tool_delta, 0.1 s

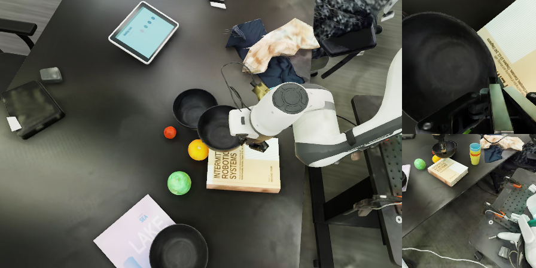R 133 829 383, -15 98 16, 72 22 -66, 3. Camera 976, 0 90 44, 100 0 0

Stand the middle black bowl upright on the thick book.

R473579485503509540497
